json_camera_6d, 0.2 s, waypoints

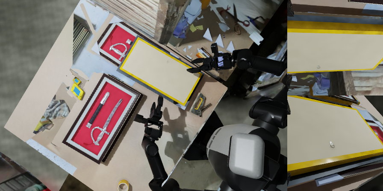R 305 -202 1216, -82 2 58, 44 -64 64, 92. L 91 15 1164, 12 -80 59, 33 -53 -78, 92. Camera 1343, 2 -4 -100
{"right": {"position": [0.305, -0.202, 1.216], "rotation": [-0.377, -0.772, -0.512, 0.439, -0.636, 0.635], "gripper": 0.092}, "left": {"position": [0.091, 0.015, 1.164], "rotation": [-0.938, -0.283, -0.199, 0.326, -0.531, -0.782], "gripper": 0.092}}

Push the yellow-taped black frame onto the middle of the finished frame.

{"right": {"position": [0.337, -0.145, 1.221], "rotation": [-0.448, -0.658, -0.605, 0.494, -0.747, 0.445], "gripper": 0.092}, "left": {"position": [0.080, 0.064, 1.161], "rotation": [-0.941, -0.274, -0.199, 0.323, -0.546, -0.773], "gripper": 0.092}}
